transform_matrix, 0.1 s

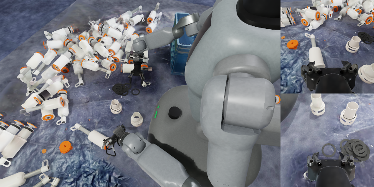R 423 -257 54, -8 45 -89, 98 17 0, 76. L 409 173 123, 63 -27 -73, -37 -93 2, 96. Camera 120 460 1028, 21 -55 -81, -94 -35 0
right matrix: -0.154 0.985 -0.080 0.423 0.874 0.174 0.454 -0.257 0.461 0.000 -0.887 0.054; gripper: 0.076
left matrix: 0.686 -0.369 0.628 0.409 -0.256 -0.929 -0.266 0.173 0.681 0.021 -0.732 0.123; gripper: 0.096

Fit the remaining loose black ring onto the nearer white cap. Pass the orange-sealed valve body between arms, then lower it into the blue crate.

right matrix: -0.150 0.985 -0.084 0.423 0.874 0.172 0.454 -0.254 0.462 -0.005 -0.887 0.041
left matrix: 0.741 -0.196 0.642 0.411 -0.147 -0.981 -0.131 0.211 0.655 0.003 -0.755 0.129; gripper: 0.097
